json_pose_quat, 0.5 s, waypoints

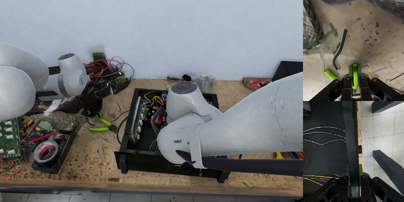R 351 -60 115, -9 -4 -100, -99 8 8, 18. L 620 320 17, -9 -18 -98, 90 -44 0, 11. Camera -25 8 833, 68 5 -73, 5 -100 -2
{"right": {"position": [0.351, -0.060, 0.115], "rotation": [0.044, 0.678, -0.733, -0.015], "gripper": 0.018}, "left": {"position": [0.620, 0.320, 0.017], "rotation": [0.052, 0.845, 0.525, -0.088], "gripper": 0.011}}

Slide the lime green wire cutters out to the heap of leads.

{"right": {"position": [0.361, -0.055, 0.143], "rotation": [0.028, 0.678, -0.734, -0.018], "gripper": 0.000}, "left": {"position": [0.620, 0.320, 0.020], "rotation": [0.052, 0.843, 0.529, -0.089], "gripper": 0.038}}
